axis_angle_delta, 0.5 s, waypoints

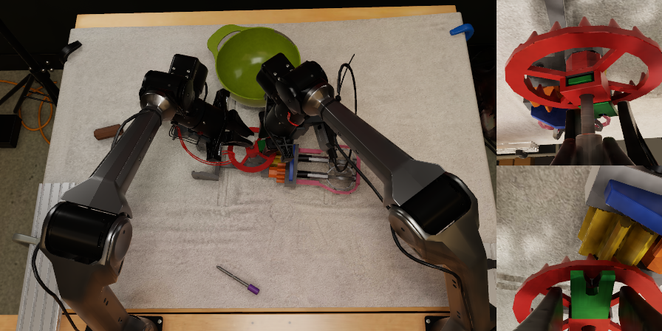R 371 41 75, -7 34 -94, -98 -22 -1, 32. L 366 80 109, -7 -69 -72, 99 -10 0, 14. Camera -33 17 968, 37 6 -93, 0 -100 -7

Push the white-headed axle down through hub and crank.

right position: 0.0 0.0 0.0; rotation: -0.67 0.74 0.03 0.1; gripper: 3.1
left position: 0.0 -0.1 -0.3; rotation: -0.97 0.23 -0.09 0.6; gripper: 0.0
